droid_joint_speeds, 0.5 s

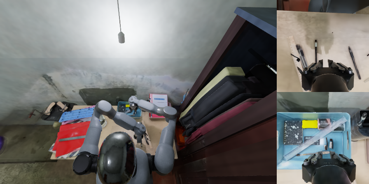R joints 14 71 -67 78 156 -28 72, 553 -31 88, 17 0 -99, 0 -100 0, 24. L joints 154 90 -89 -106 -6 19 59, 250 -86 43, 0 0 -100, -4 100 0, 17. Camera -62 -65 1238, 62 -2 -79, 0 -100 2

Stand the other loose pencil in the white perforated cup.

[0.02, -0.01, 0.01, 0.03, 0.03, 0.00, 0.03, 0.75, 0.12, 0.04, -0.06, 0.06, 0.09, 0.04, 0.09, 0.83]
